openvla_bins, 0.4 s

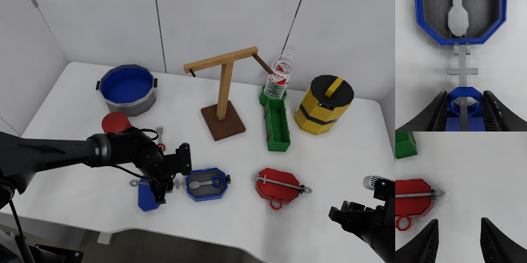R 320 158 504, 20 -8 98, 95 27 -17, 36. L -82 142 685, 16 51 84, 12 84 -53, 31. Camera 716, 0 -53 -85

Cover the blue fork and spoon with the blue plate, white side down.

128 128 128 128 128 128 93 101 125 116 130 151 113 51
